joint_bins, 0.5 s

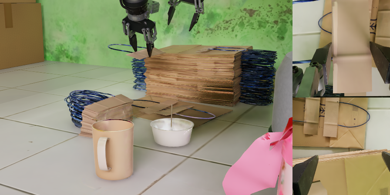R joints 16 46 -76 86 22 -16 -44, 520 -127 255, 14 34 -93, 95 20 22, 78. L joints 2 -42 67 -91 -34 22 18, 493 79 193, 30 -48 -82, -95 -21 -23, 47. Camera -311 948 341, 65 -72 -23, -74 -67 0

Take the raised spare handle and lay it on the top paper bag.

121 145 130 126 127 114 141 196 129 115 120 128 127 141 125 88
